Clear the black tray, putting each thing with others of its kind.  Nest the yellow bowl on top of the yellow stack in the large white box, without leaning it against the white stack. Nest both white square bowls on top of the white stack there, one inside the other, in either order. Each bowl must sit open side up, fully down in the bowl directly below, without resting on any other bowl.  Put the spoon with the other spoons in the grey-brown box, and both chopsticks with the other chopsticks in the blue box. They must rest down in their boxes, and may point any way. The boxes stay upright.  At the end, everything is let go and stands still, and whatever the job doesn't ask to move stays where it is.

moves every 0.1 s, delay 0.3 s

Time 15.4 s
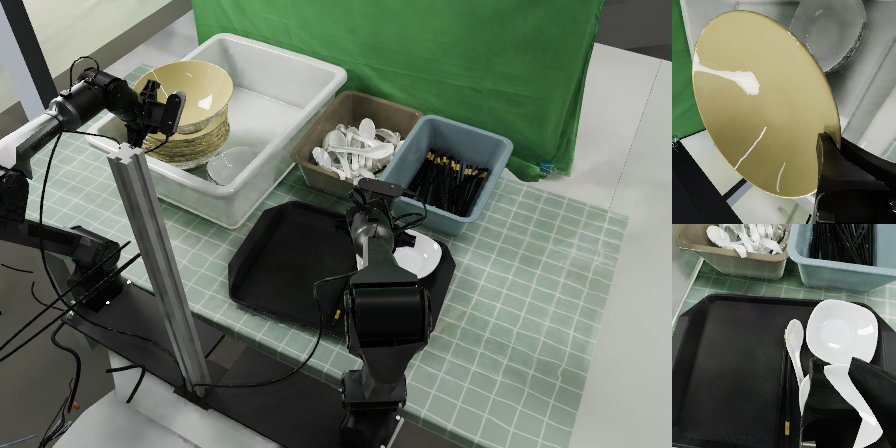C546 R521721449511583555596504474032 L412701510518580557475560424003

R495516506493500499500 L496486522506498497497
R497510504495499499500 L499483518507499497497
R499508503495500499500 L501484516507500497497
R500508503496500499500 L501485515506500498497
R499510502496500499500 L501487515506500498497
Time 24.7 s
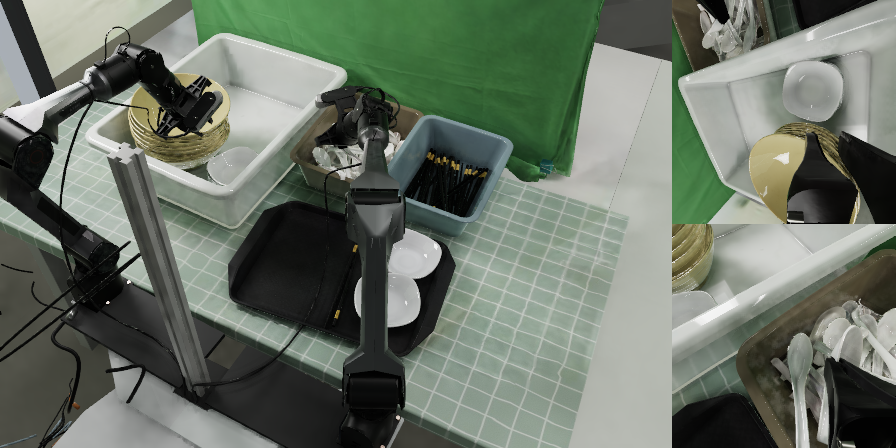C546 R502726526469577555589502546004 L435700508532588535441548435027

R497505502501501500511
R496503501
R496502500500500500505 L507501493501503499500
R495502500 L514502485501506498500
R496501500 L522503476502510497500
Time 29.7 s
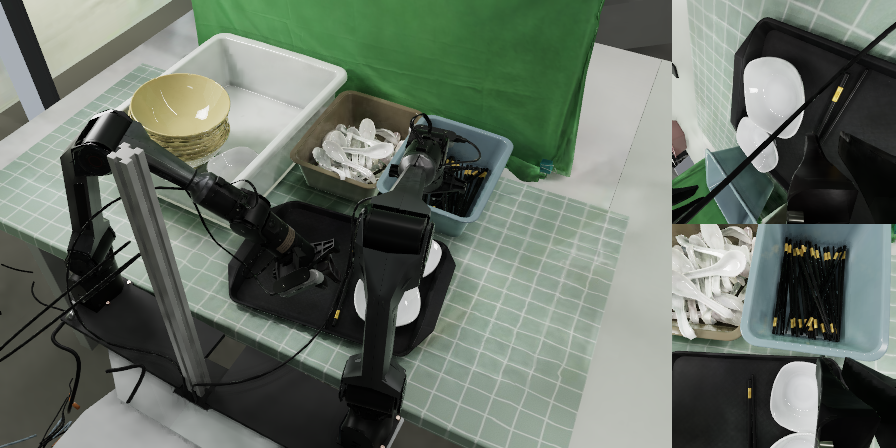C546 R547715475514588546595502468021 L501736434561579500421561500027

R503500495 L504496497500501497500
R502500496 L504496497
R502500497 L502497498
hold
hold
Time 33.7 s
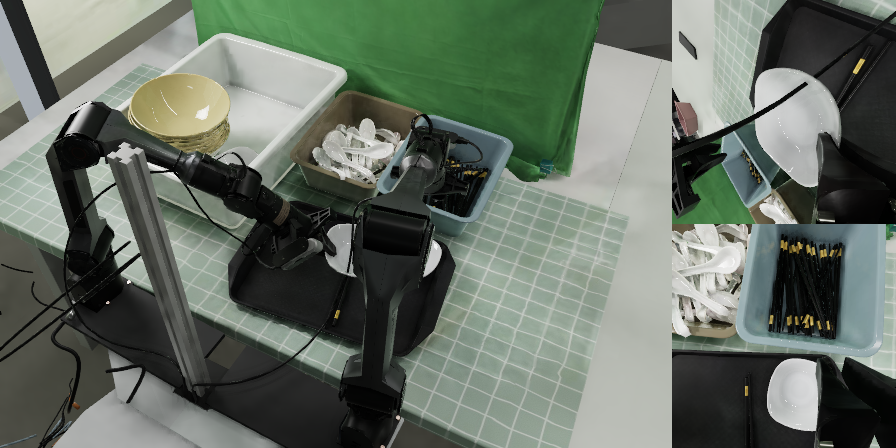C546 R548715473515588545595501467021 L499721444566575506425566493003

L468473524500494500498
L468474524500494500498
R496502497 L467476525500493501498
R492504493499500500500 L465479525500492501498
R489506491 L464482525499492501498
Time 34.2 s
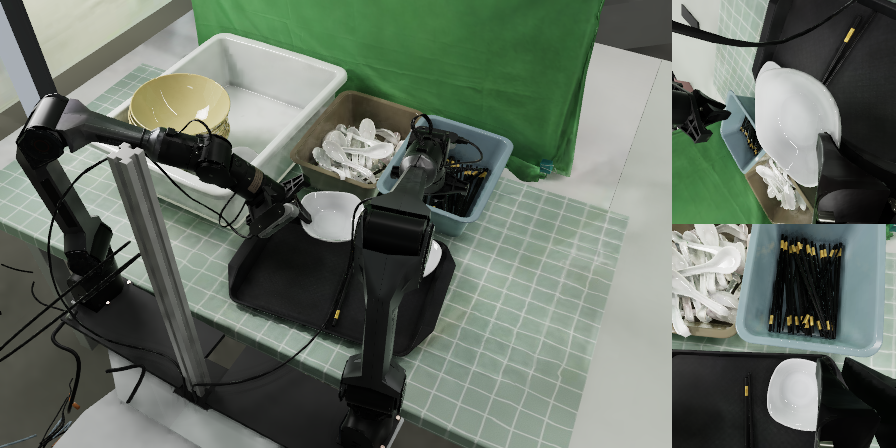C546 R548715473515588545595501467021 L487710455565575512426566487003

R483508487498500500500 L463486526499491501498
R478510484498499501500 L463489526499491502498
R476510483498499501500 L463492526499490502498
R474512481498499501500 L462495526499489502498
R472513480498500501500 L462498526499489502498
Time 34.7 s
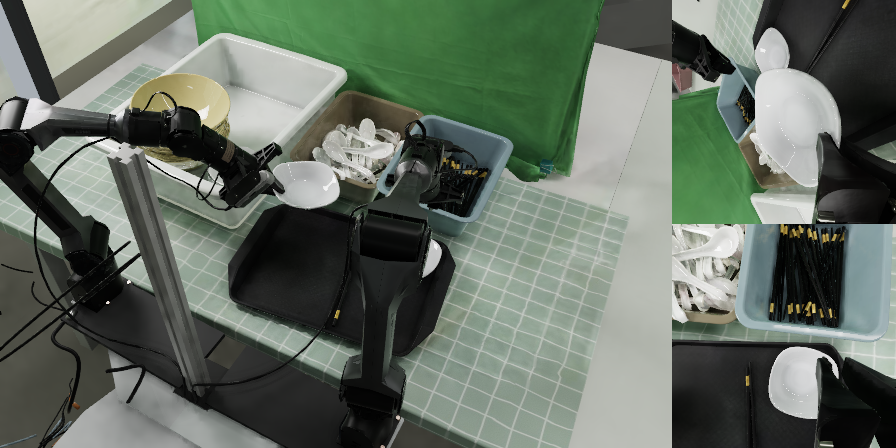C546 R545717468514590541594500466021 L475704466563575519428566478003

R471513479498499501500 L462499526499489502498
R471513478498499501500 L463500525498489502498
R471513478498499501500 L463500525498489502498
R471514478498500501500 L463501525498489502498
R471514478497500501500 L463501524499489502498
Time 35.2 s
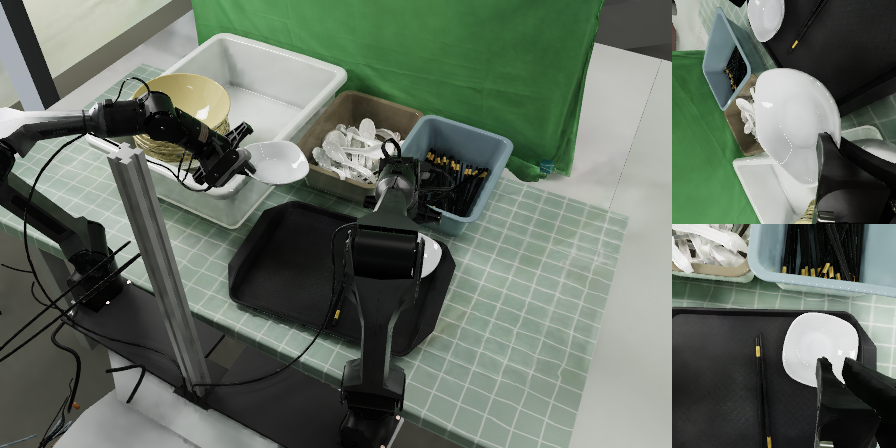C546 R532723457512593535594500467021 L459702479556577529431563464003

R471514479497499501500 L463501523499490502498
R474512480 L466501521499491502498
R481509486499499501500 L475501514499494502498
R485507489499500501500 L480501511499495501498
R486506492 L482500509498495501498
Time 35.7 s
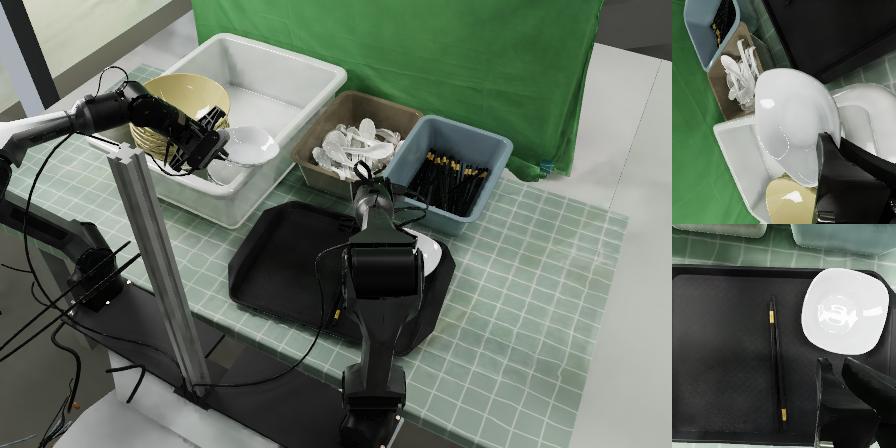C546 R521729446511595530595499468021 L444703492548579537437561451003

R487506492499499501500 L483500508499496501498
R489506493 L486500506499497501498
R491504495 L489499504499497500498
R492504496 L491498503
R492503497 L492498503500498500498
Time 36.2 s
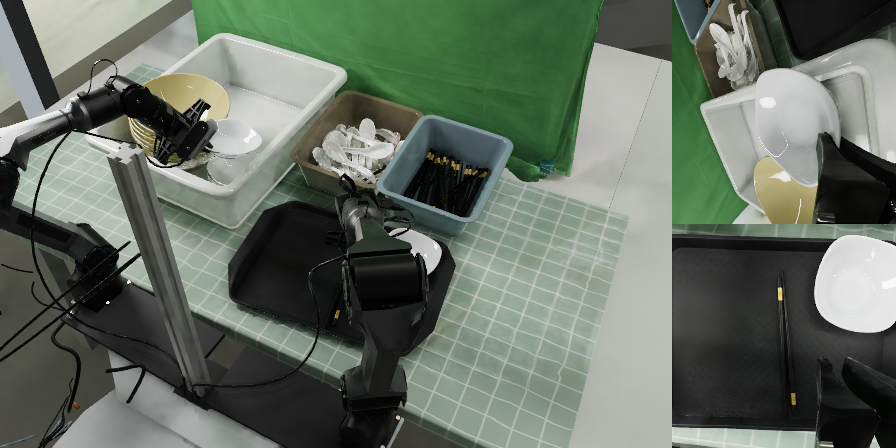C546 R516732441510596528595500467021 L437704497544581539440559446003

R493503498500499500500 L492498503
R493503498 L492498503500498500498
R494502499 L493498502
R495502499 L496498499
R497501501 L499498498
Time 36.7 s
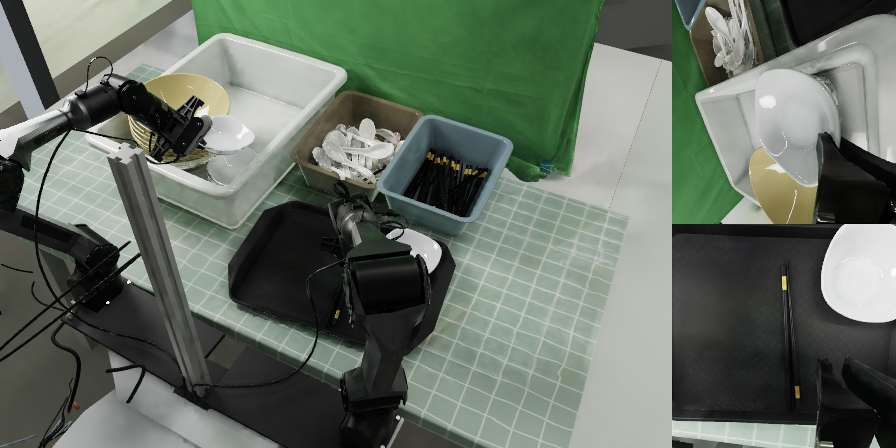C546 R513733439509596527595500467021 L434704500542581541441558444003

R498501501 L500498497
R498501501 L499498497
R498501501 L499498497
R498500502 L500498498
R498500502 L500498498
hold
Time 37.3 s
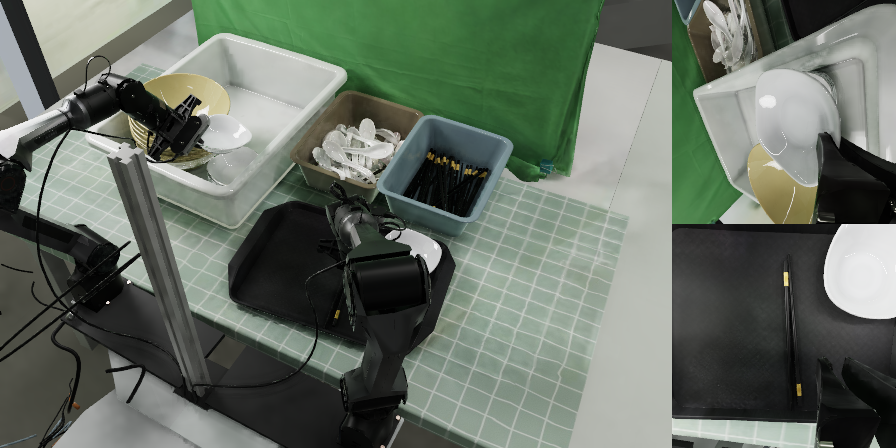C546 R513733439510596527595499468021 L433704500541581541442558443003

hold
hold
hold
hold
R497506505502500499506
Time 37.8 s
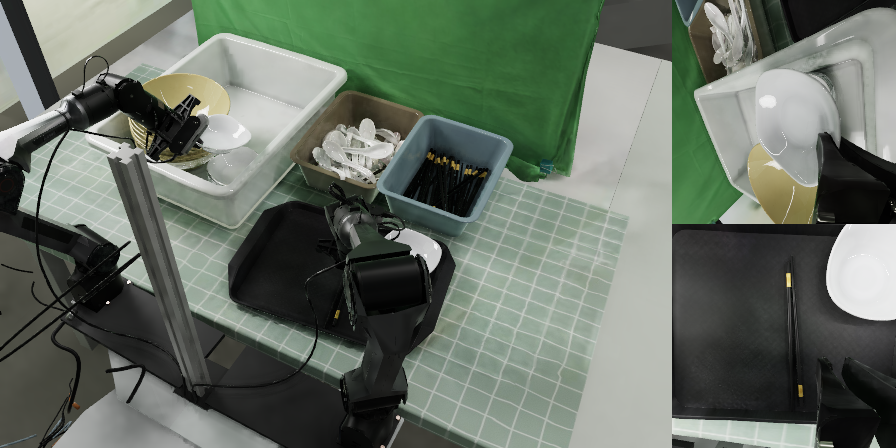C546 R512733439509596528595500468021 L433703500541581541442558443003

R493510511505499498506
R488519518509498497510
R484525523511497497507
R485528522510497497507
R488528519508498498500
R494527512504499499500
R499526507
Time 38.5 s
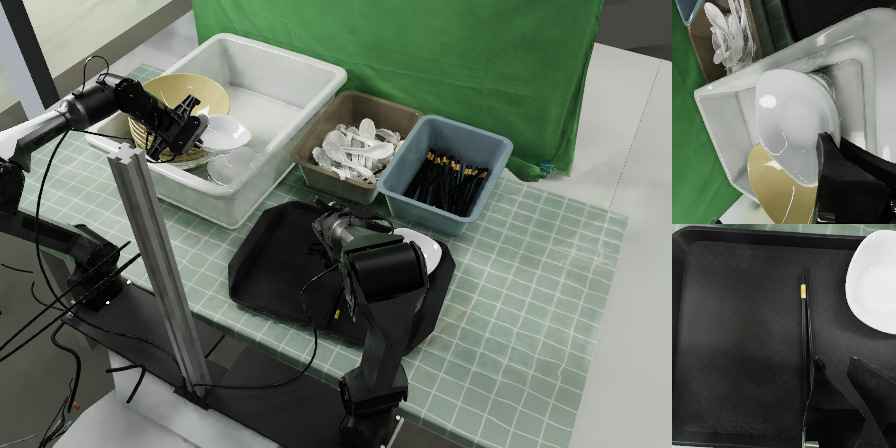C546 R508740446512591540596500471034 L433703500541581541442558443003

R501523504
R502521503
R502514501
R503509500
R504506499499501499490
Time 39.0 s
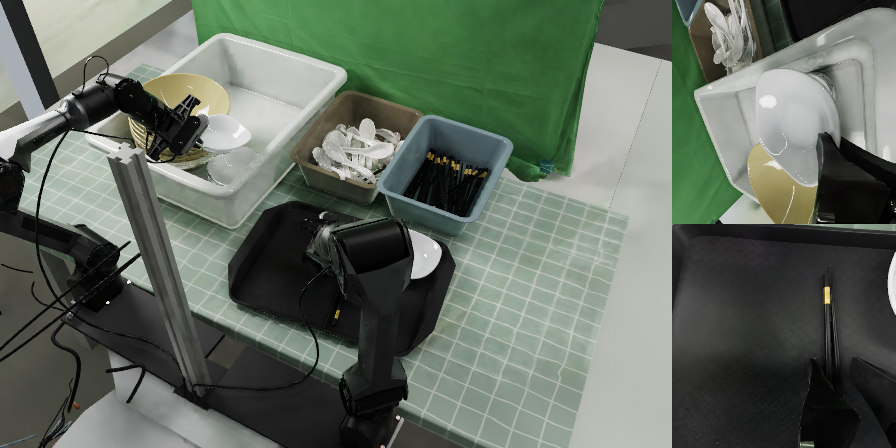C546 R506748450512589544596500473036 L433703500541581541442558443003

R504505498499501499490
R504505498499501499486
R504505498498501499490
R503504498498501499487
R502503498499501499491
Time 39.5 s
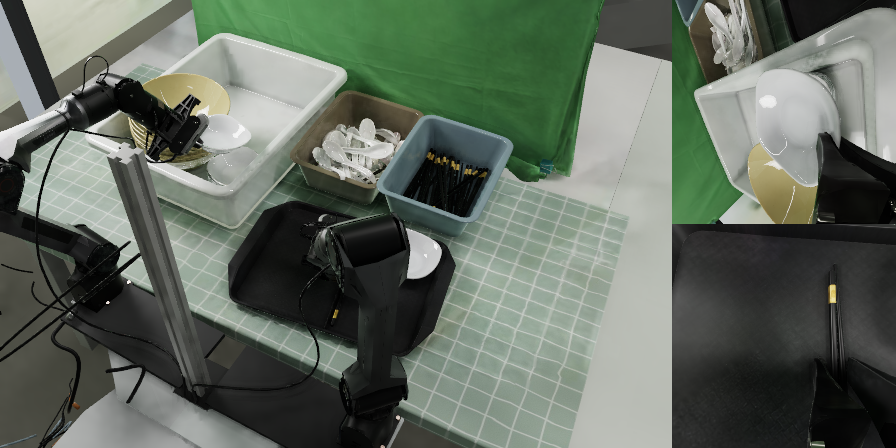C546 R506750451512589545596501473023 L433703500541581541442558443003

R501503498499501500492 L502511502497499502498
R501503498499501500495 L504522503494499505498
R501503498499500500490 L507534506491498508498
R500503498499500500490 L509542509490499511498
R500503499499500500490 L510540515492500510498
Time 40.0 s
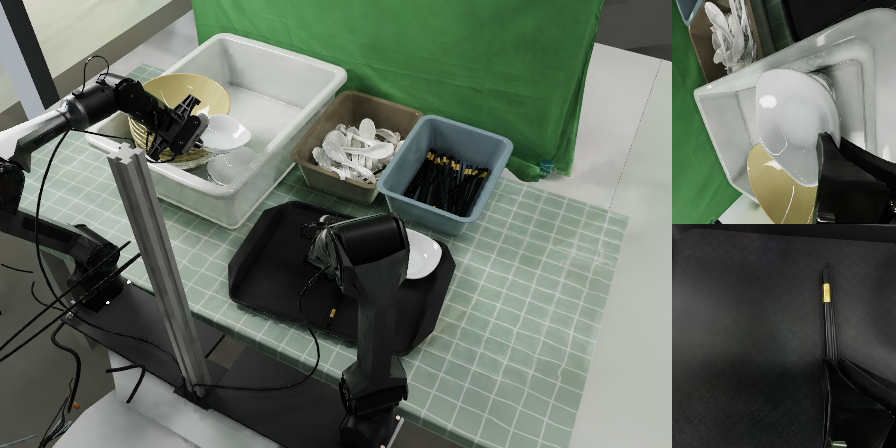C546 R506751451512589544596500473011 L433704500541582540442557442003

R500502499 L512533520495500508498
R499491499 L513526523497501506498
R498479499 L513522524498501505498
R498466502 L509519518499501504498
R500454505 L506517512500501503498
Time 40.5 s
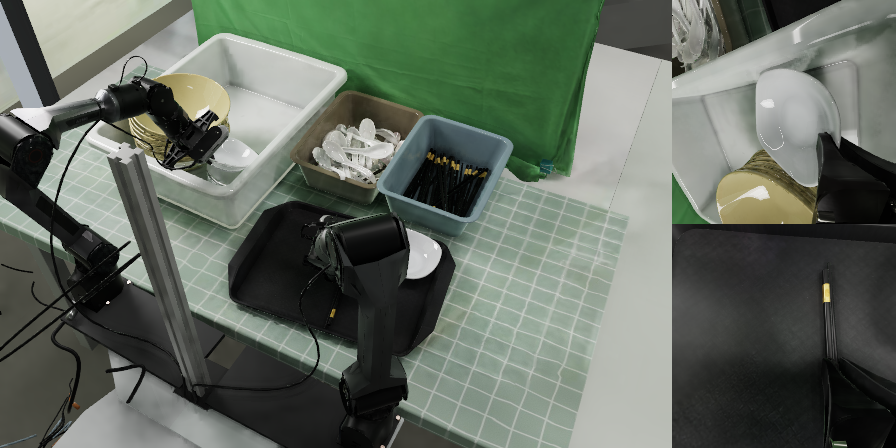C546 R506751451512589544596500473010 L437718504530591529438542434003

R500452508503500500490 L503514508500501503498
R504451511503499500490 L501510506500501502514
R510450513503499500490 L500506504
R513447515503499500490 L500505503
R510458511504499500490 L500505503501502502492
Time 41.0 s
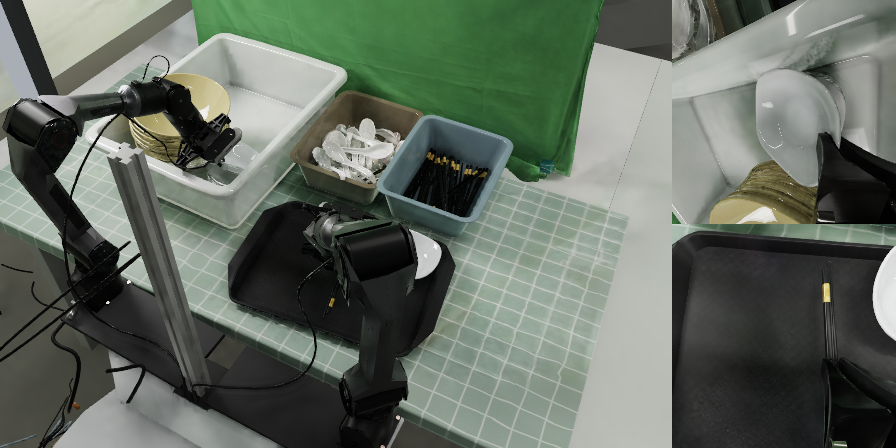C546 R506740451512591541596499472010 L440725509527593526436538433006

R513462515504499500490 L500505503
R518462520504499500490 L500505503501501502504
R523457524504498500490 L500504502501501501507
R516466518503498500490 L500503501
R518477520502498500490 L500502500500501501511
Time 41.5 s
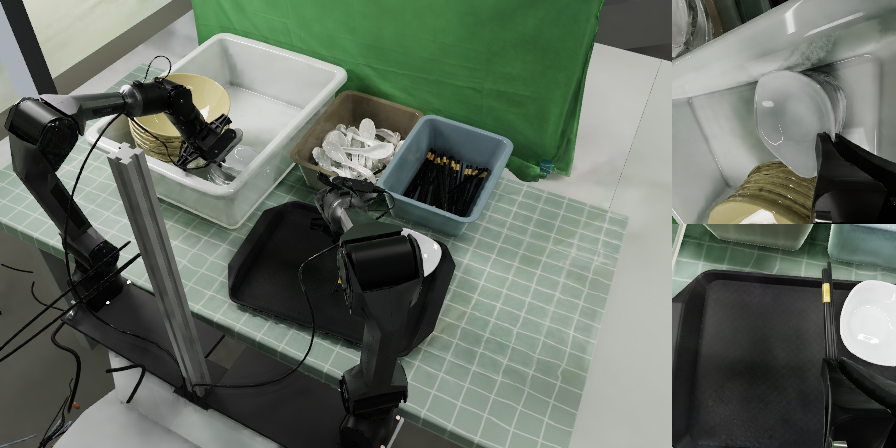C546 R511728455513591540596499472010 L440725509527593526436537433007

R523485525502497500490 L499503499500501501511
R529485531503497500490 L499502499500501501505
R521485524503497499490 L500501498
R520486526504497499490 L500502498499500500512
R523488529504497499490 L500502498499500500512
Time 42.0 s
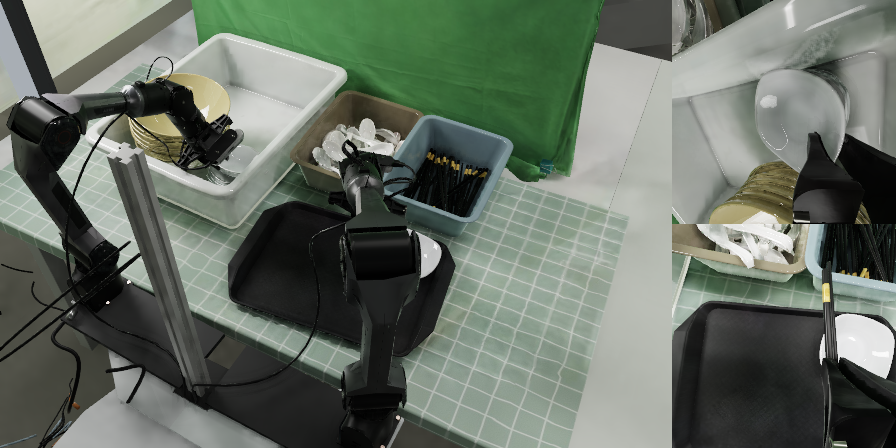C546 R520721464511591541596500473010 L440725510526593527436538433022

R529488533504496499490 L499502499500500500507
R522487526504497500490
R522487526504497500490 L500501499500500500512
R524487528504497499490 L499500498499500500511
R529487533504497499490 L499500498499500500506
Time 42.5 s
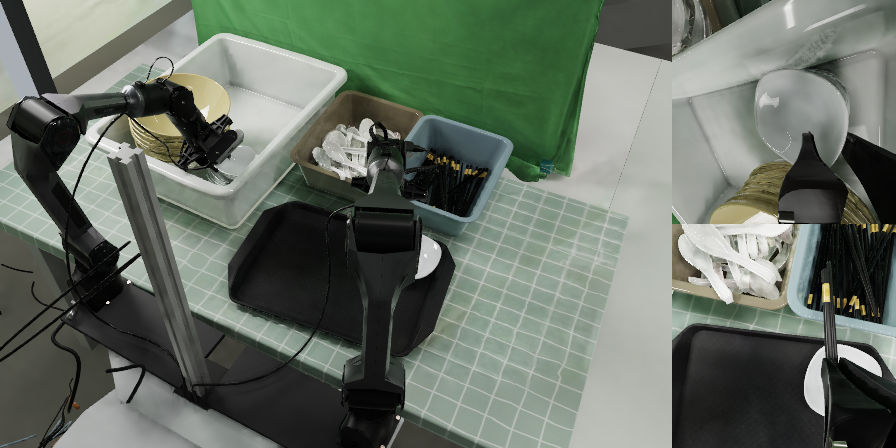C546 R530722474510591541597500476010 L440726510526592527436538434034

R521486525504497499490
R522486525504497499490
R524486527504497499490 L499499498
R529486532504497499490 L499499499
R522486524504497499490
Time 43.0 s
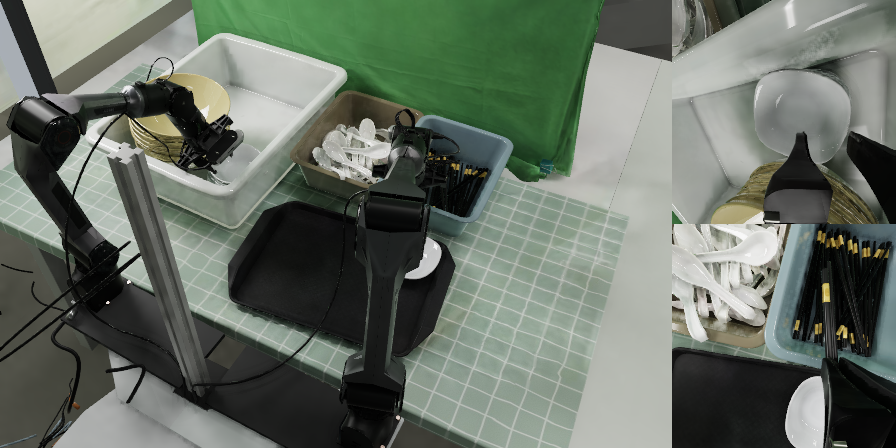C546 R540723485509590542598500479010 L440726510527592528435538434045

R521485524504497499490 L499493498
R523484527504497499490 L499488498
R528484532504497499490 L499483498
R522484523503498499490 L501484501
R521484521503497499490 L501474502503499498500
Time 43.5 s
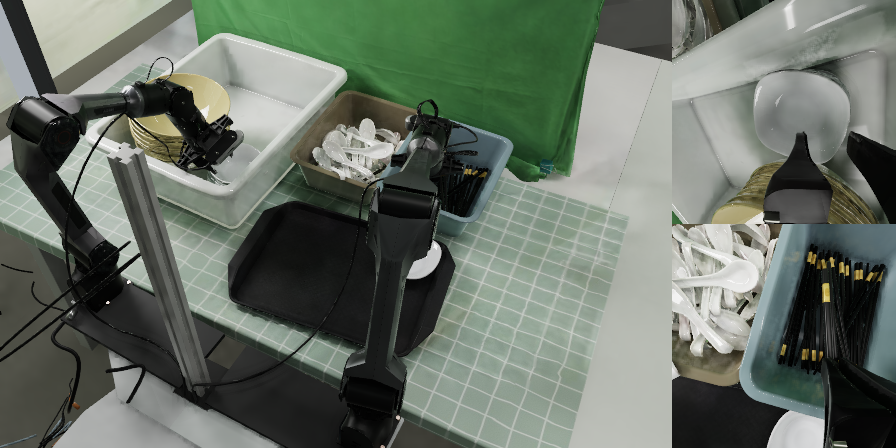C546 R550724495507590543598501482010 L440725510526593527435538434045

R520484521503497499490 L501466502504499496500
R518483520504497499490 L500465501504499496500
R512483513504498499490 L500469501504499496500
R507482508503499499490 L500473501504499496500
R503480506503499499490 L501476501504499496500
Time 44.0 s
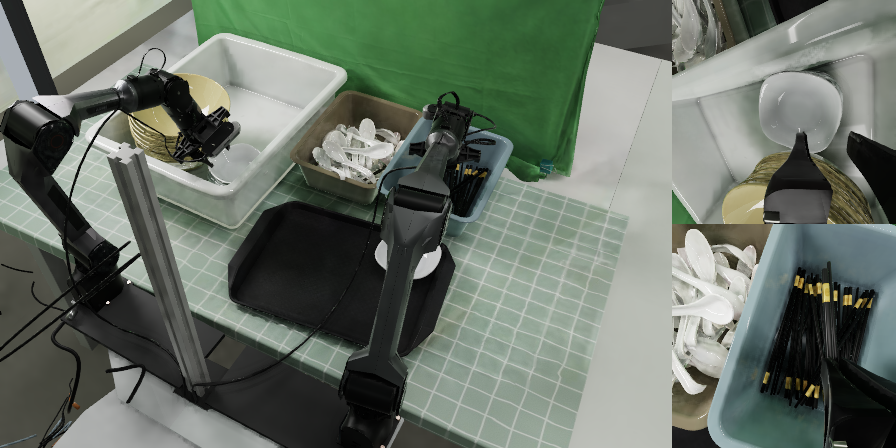C546 R560726506506590543599501484010 L439718508527592527435538435045

R503480504504499499490 L501478502504499497500
R503480503504499498490 L501481502503499497500
R503481503504499498490 L501482502503499497500
R503481503504499498490 L500483502503498497500
R503481503504499498490 L501483502503499497500
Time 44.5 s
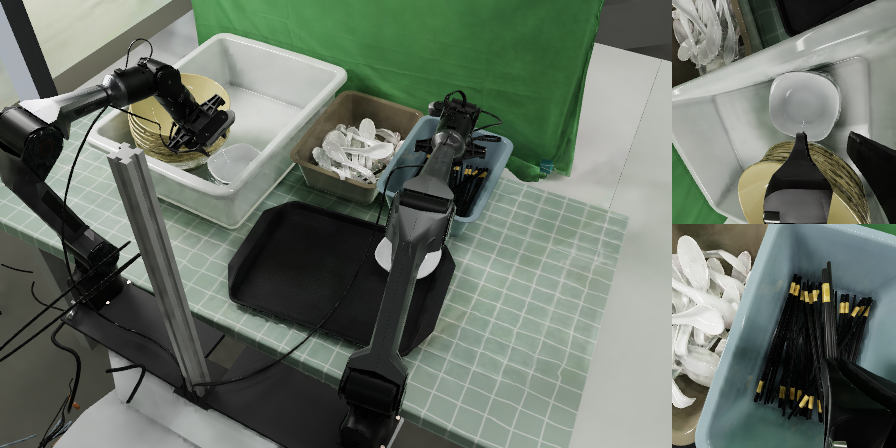C546 R562726508505590543599502485010 L439710507530591530435542436045

R503481503504499498490 L501484502502499497500
R503480503504499499490 L501486503502498497500
R502480502504499499490 L501489503502499498500
R502480502503500499490 L501491503502499498500
R501480501503500498490 L501492503
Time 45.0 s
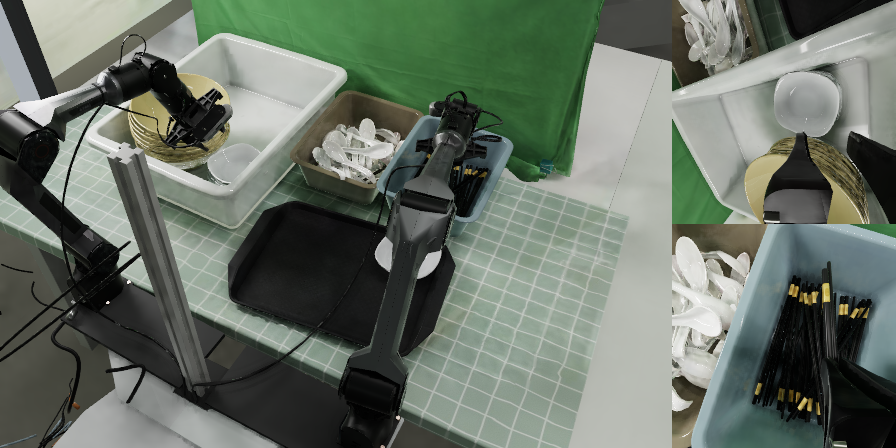C546 R563726509505590544599502486010 L439706507531590531436544437045

R501480501504500498490 L501492503
R501483501503500498490 L501492503
R501485501503500499490 L501493503
R501489501 L501496502
R500493500 L501498501
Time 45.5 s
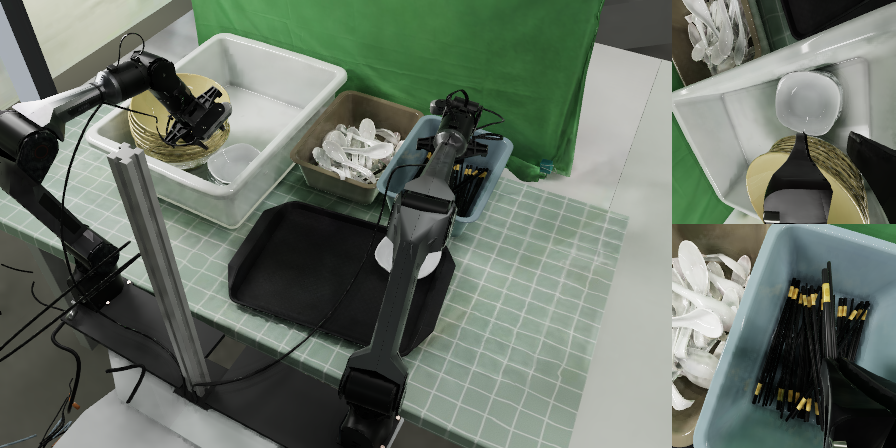C546 R563724509505589544599502486010 L439705507532589532437545437045

R501496500
hold
hold
hold
hold
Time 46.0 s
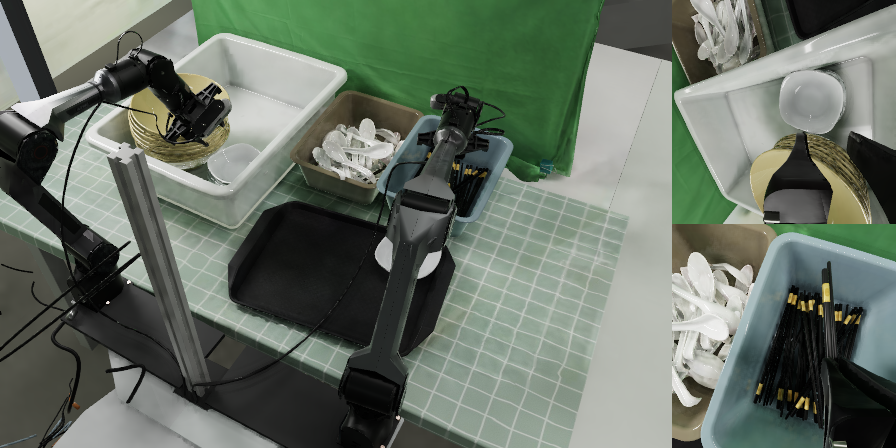C546 R563721510505588546599501486010 L439704508532589533437546437045

hold
R500512502
R500522504498500500490
R501535507
R501545510497500500490
R499541509
R498539508
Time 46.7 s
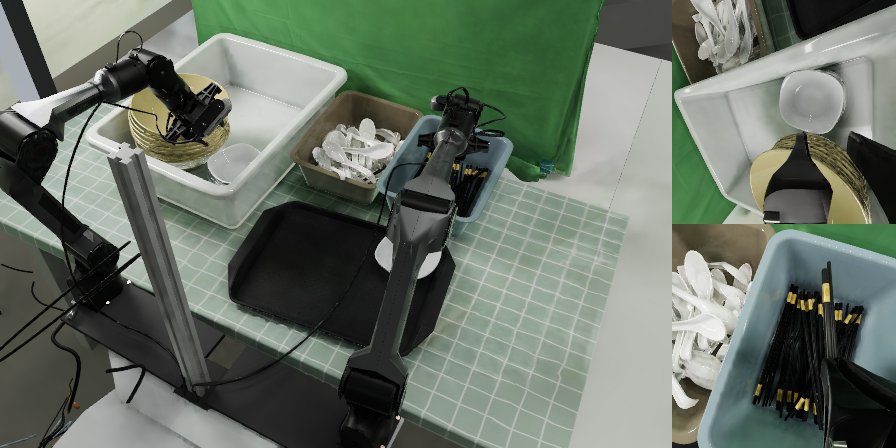C546 R563723510505589546599501486010 L439704508533589533438546437045

R498535509
R499532509
R498532508
R497525506499498500508 L508501494501499499500
R497517504 L516501488502498498500
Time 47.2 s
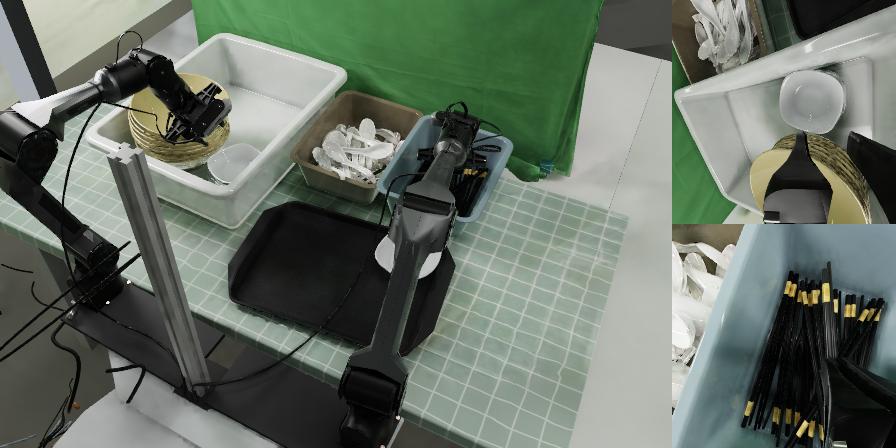C546 R565737513505590544599502484010 L439704508533589533438546437045

R496511503499499500514 L525501482504498497500
R496507503500499499506 L530502479506497497500
R496506503 L528502481506497497500
R497507502500500500507 L529502481506497496500
R498506500499500500508 L531502479507497496500
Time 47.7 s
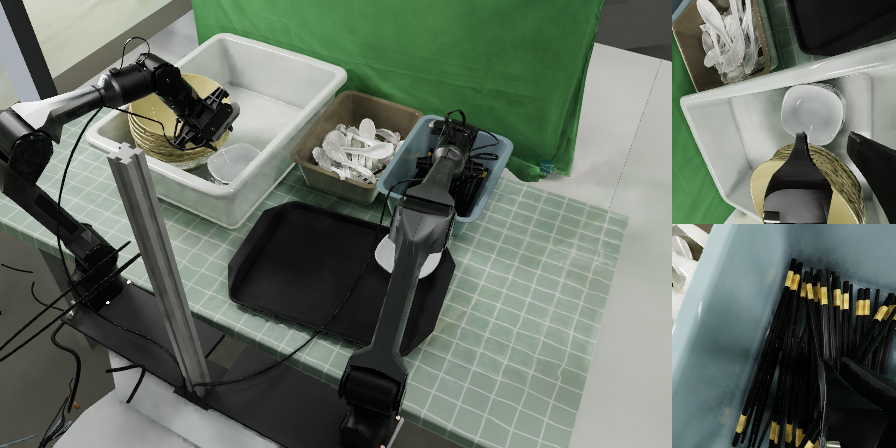C546 R565742513505590543599501485019 L447704501535587535441549436045

R499506499499500500505 L534502478507497496500
R500504499 L535505478507497496500
R501502499 L536508478506497497500
L536508478506498497500
R501493497 L537510478505498497500
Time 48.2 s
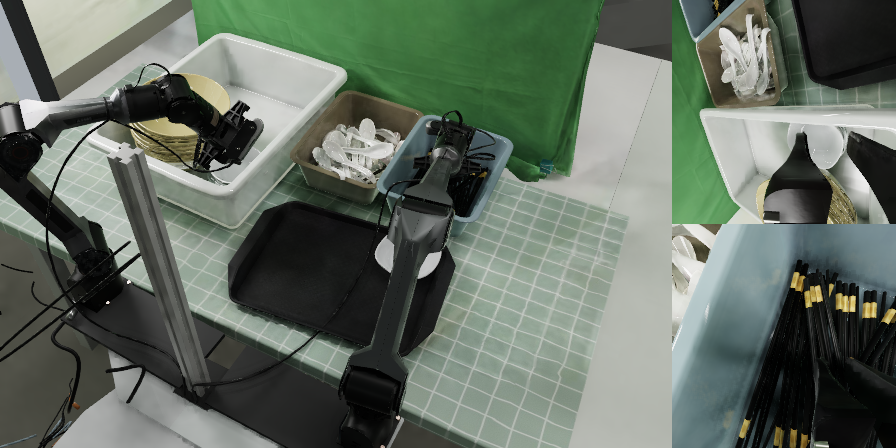C546 R563743514505590544599501486025 L458703492538583542446556437045

R500485494 L537510478505499497500
R500479491 L536511477504499498500
R500468489 L535514477504499499496
R500462486 L534516478503499500500
R500460484 L533517478
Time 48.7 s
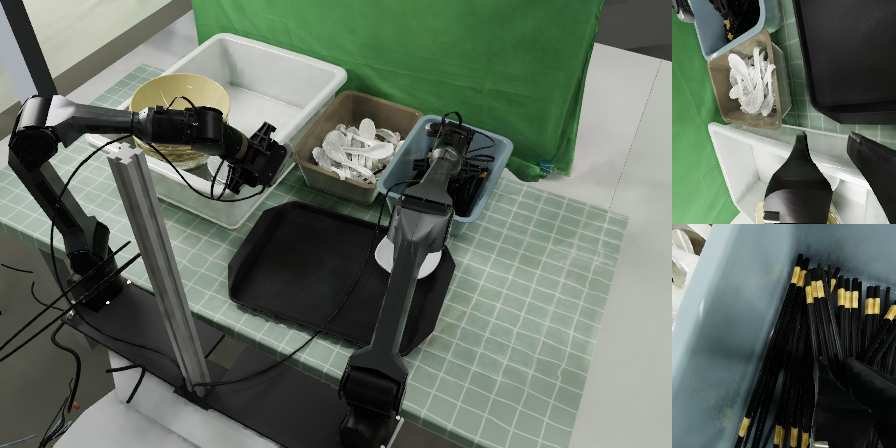C546 R563742513505590543599501486025 L474708481540578548451562438045

R501461480 L533518478
R502462478499501500500 L532519478
R502464476499502500500 L532519478
R506469469500505500500 L532519478502500501493
R509474462502507500500 L532519478503500501493
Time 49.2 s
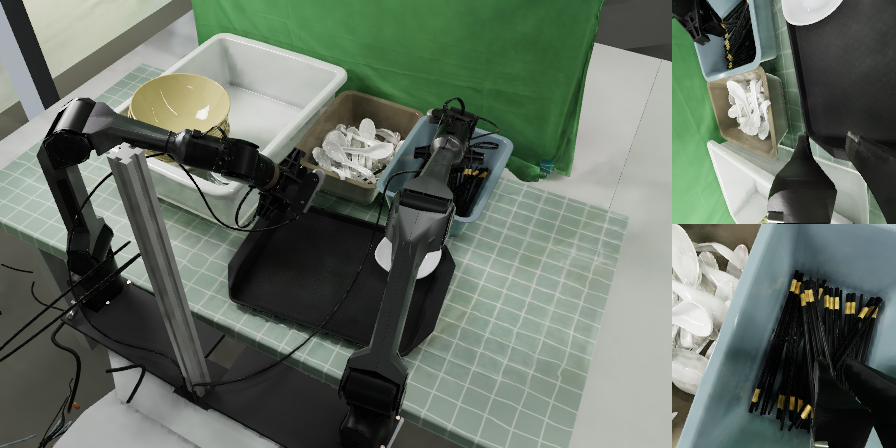C546 R562729508505590544599501486025 L488715470540578548453563438042

R513477459503509500500 L532519478
R516479460505510498508 L531519478
R517480460505511498508 L531519478
R517482460505511498500 L530518478
R513485472504508498500 L521513485
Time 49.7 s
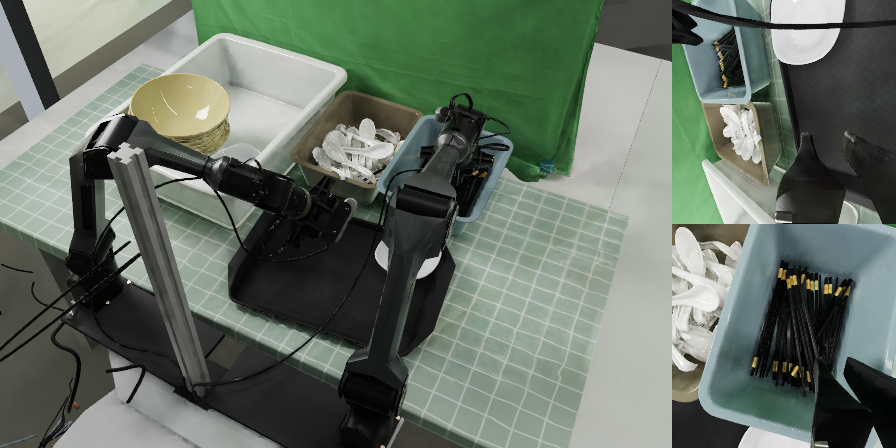C546 R565720493509590544598501478028 L501723460539578549453563438036

R513485471505508498500 L520513485502500501494
R513485467505509498500 L523514484502500501494
R514485463505510498500 L526516481
R512486471504508499500 L520515484
R511487476504507499506 L515513486
